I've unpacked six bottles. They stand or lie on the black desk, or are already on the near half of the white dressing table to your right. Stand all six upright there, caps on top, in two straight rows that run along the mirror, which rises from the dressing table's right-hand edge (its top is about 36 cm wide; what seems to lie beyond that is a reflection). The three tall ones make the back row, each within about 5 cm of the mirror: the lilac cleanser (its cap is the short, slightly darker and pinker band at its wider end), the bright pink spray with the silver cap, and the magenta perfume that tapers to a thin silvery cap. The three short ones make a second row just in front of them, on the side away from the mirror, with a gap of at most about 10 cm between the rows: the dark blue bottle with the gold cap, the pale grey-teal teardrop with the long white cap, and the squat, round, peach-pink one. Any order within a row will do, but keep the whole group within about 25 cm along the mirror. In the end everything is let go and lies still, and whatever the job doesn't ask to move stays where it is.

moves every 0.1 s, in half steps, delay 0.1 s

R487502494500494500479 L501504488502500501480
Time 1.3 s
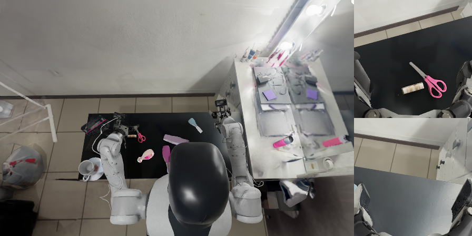C569 R570781376486559580598498518121e593771253 L426774350522558579596499473120e428768228

R472504488498488499479 L499506476505502503480
R446510473497476498487 L502514451506504506488
R425512462497466498500 L502518432508506510500
R406516447497456498500 L503524408508510510500
R395516435494450498500 L506526393508512510500
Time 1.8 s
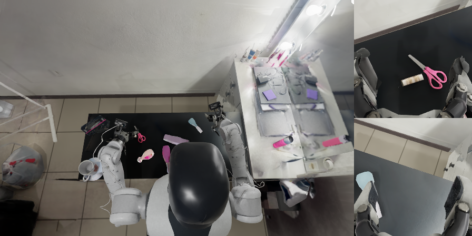C569 R555783368468560573591497542101e594771252 L427776338524553581594508468101e431765214

R394516425491450499500 L508530383505518511500
R396512421490450501500 L514530377502524508500
R400508412487450501500 L521534379494532506500e467418394
R404504410487452501500 L528538382489540502500e442410413
R411502407486452503500 L538548400484548502500
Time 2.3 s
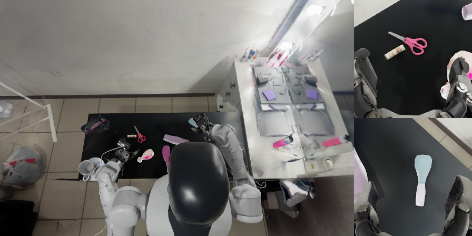C569 R528787346440566545563505578101e597770252 L433782309542553574582513444101e428751190

R415504405482452502500 L540554421482548498500
R431510420481460499500e521480538 L535544451484544494500e379432516
R441518437482468498500e525476545 L529544464483540493500e372430540
R468528462486478493500 L516532477486528496500
R479528481488484492500 L506522487491520496500
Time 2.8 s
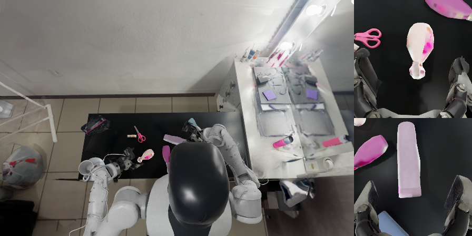C569 R512790328431571514536518592101e599767258 L441792297566558548558503419101e408737190

R490514493495492497500e509486523 L504508498497510498500e464478522
R494502498e516488513 Le482486509
hold
hold
hold
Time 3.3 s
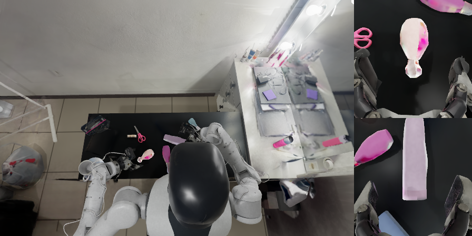C569 R510792326432573508532520593101e599765262 L441794296569559543553500415101e401734194

hold
R496508499500500500487 L504502501501500498492
R494516498498500499487 L508504503500500500492
R486532496498500499492e509492508 L516516508500500500494e471480522
R479542496e506494509 L524526514e462478532
R482554495 L528544509
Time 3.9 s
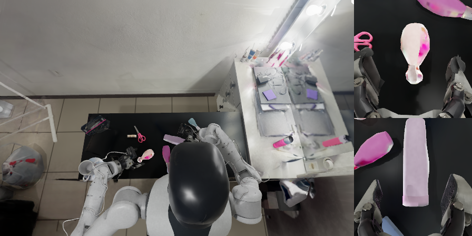C569 R507797326431572508532521592088e599765262 L445796298569558543553500415093e398733197

R479556496 L531552516
R477552492 L530550520e482512545
R478548493 L530548520e478508548
R483536493 L522540510
R490526493 L516528508
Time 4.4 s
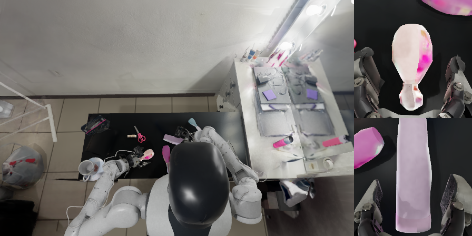C569 R502809325432573508532520593088e597767261 L452808301570558542552499415093e394734205

R495512497 L506512509
R498506496 L501504506e493496510
Le492494509
hold
hold
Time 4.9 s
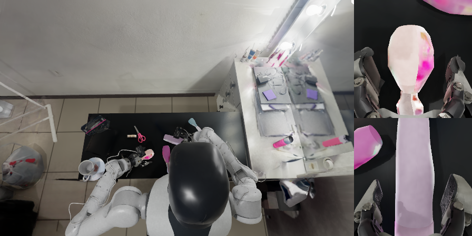C569 R502810325432573507532521592088e596767261 L453810302570558542552499415093e394736207

hold
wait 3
R500500500499500497460 L500500500500500500460
R500500500499500497460 L500500500500500500460
R501498503500500500460 L500500500500502500460
R501498503500500500460 L500500500500502500460
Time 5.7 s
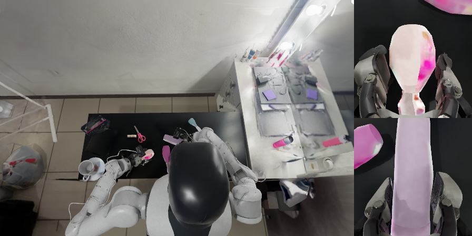C569 R502810325432573507532521592056e596767261 L453810302570558542552500415064e394736208

R501498503500500500460 L500500500500500500460
R501498503500500500460 L501500498500500500460
R500498500500500500460
R500478500 L500478500
R500456500 L500456500
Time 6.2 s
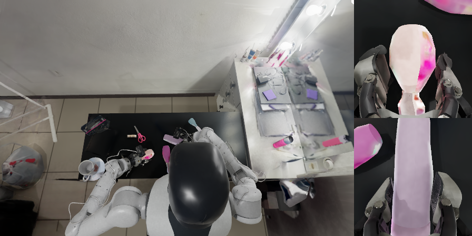C569 R502810325433574507532521592056e596767262 L453809302570558542552499415064e393735208

R499422504 L502424501
R499404504 L501406498e472438491
R498434506 L503438499e479456498
R498476506e509492511 L501482498
Re508494506
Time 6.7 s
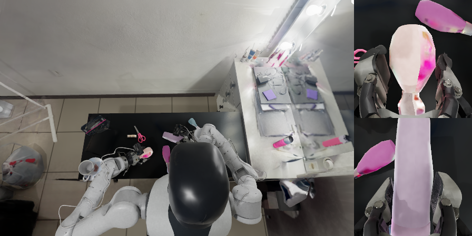C569 R502795325432573507532521592056e596765265 L453794302570558542552500415064e389726206

hold
hold
hold
R500490500498502506490 L502494504497500498490
R499480502498506513490 L504492505493500493490
R507466507497510522490 L506486509489502488490
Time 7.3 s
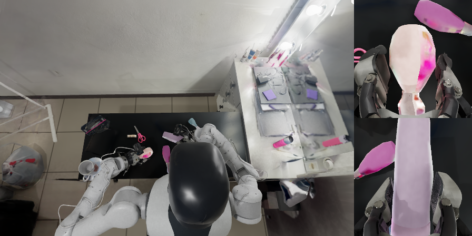C569 R502793325429570508533523592056e599765263 L453793302571557541552496415064e388725209

R512454508496514531490e532498471 L508484513485502483490e475480548
R526446515495520540490e540500455 L513480521478502478490e470474567
R537444520492524545490 L516482523472502477490
R552448527491526547490 L517484526472498477490
R559450530492528548490 L517486526472496477490
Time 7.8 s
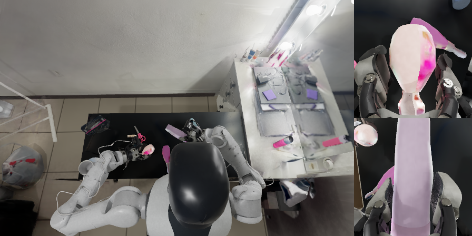C569 R507778330410540519536541584056e605765253 L457788307582548530549467419064e383723221

R570458532492530545490 L518486524471494478490
R575464531492530545490 L518486527469492477490
R582468533491530547490 L518486527468492476490
R586474533491530547490 L518488527468490476490
R590476534492532545490 L519488529465488477490
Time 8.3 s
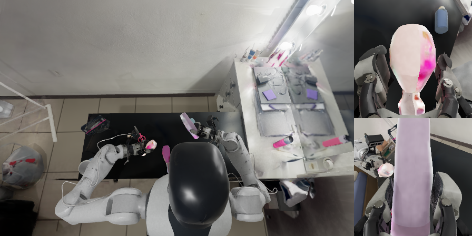C569 R524767338408506539535560572056e609766239 L461785312589538524544437436064e384727230

R593478533492532545490 L522490529462488474490
R595480530492532545490 L524490533460486473490
R597482531492534545490 L526490534457484474490
R599482528494534544490 L529492536455482474490
R602484527496534545490 L532492535455482474490
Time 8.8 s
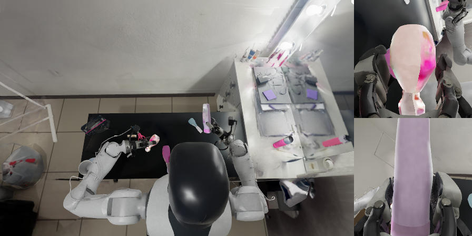C569 R550758348431471567524578558056e603769228 L467782321593525526531408476064e388735236

R605486527496532545490 L536494536455480477490
R603486526496532545490 L538496537454480479490
R606488525496534545490e448518487 L542496538454480479490
R605490522497534544490e444518494 L543496540455478482490
R611490521499534545490 L547498541452478485490
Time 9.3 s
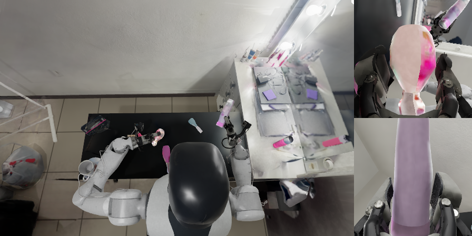C569 R575754354466454582507586551056e595772224 L475783330592521534515403519064e393742239

R611490521501532546490 L552496542452478485490
R609490520501532546490 L556496542454478486490
R609492520501532546490 L556498542455480489490
R610492518501532546490 L559498542452480492490
R610492518503530545490 L559498544451480494490e562548529
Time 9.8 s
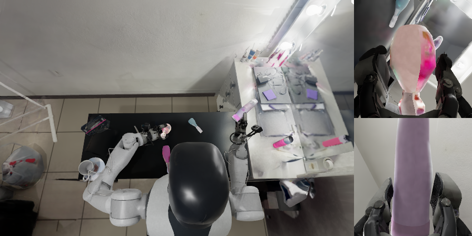C569 R608753360518451585483584551055e583775229 L488786342585532542495426567064e403752245

R610492516503530545490 L556496542456484494490e566544534
R611494517503532545490e455506554 L550496540459484497490
R611492514505530547490e456502562 L540502537460486502490
R612494512507530548490 L539502531463490502490
R613496508505530547490 L532504528467490502490e533500551
